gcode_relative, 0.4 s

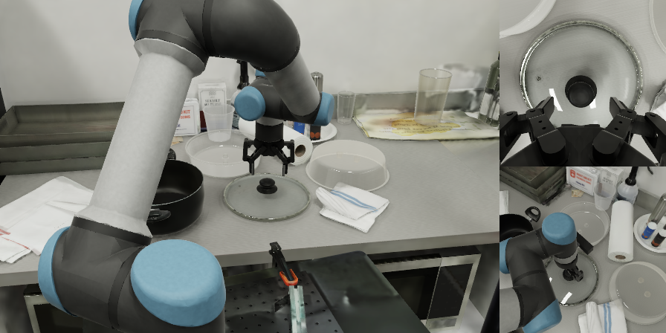R 683 -177 86, 0 0 -100, -11 -99 0, 78. Camera -483 -68 734, 88 -4 -47, -5 -100 0

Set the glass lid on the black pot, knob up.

G91 G1 X0.9 Y0.2 Z-18.7
